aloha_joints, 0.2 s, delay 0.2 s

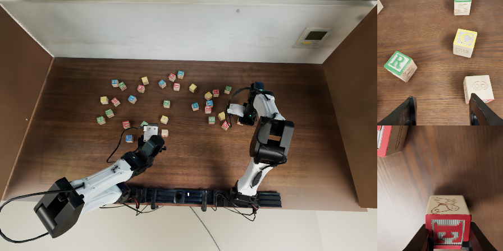R joints -9 116 81 -56 -3 -84, 375 -299 37, 0 5 -100, 97 -24 -1, 29. L joints -42 66 21 -4 -34 -25, 264 135 86, 77 5 -63, 1 -100 -7, 44. Camera -9 -43 933, 36 2 -93, 4 -100 0
[-0.736, 1.146, 0.374, -0.069, -0.589, -0.442, 0.43, -0.159, 2.033, 1.420, -0.971, -0.045, -1.467, 0.29]

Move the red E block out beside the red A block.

[-0.548, 1.110, 0.542, -0.362, -0.368, -0.409, 0.44, -0.171, 2.049, 1.433, -0.974, -0.061, -1.485, 0.19]
